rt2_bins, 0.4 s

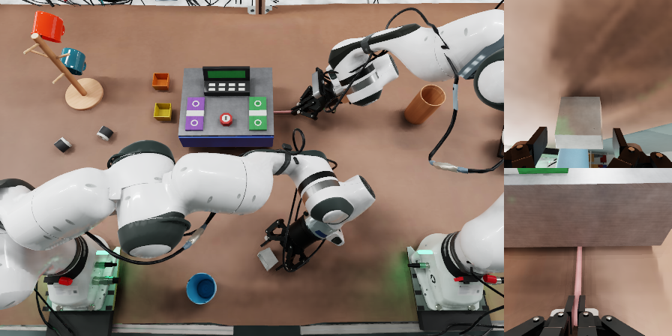R 503 -121 15, -1 72 -70, 100 1 -1, 7. L 0 -23 45, -40 63 -66, -85 -53 0, 75. Camera -99 22 1033, 36 1 -93, 0 -100 -1

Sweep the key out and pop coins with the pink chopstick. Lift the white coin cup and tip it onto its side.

0 114 130 128 125 127 136 255 134 134 170 120 124 128 49
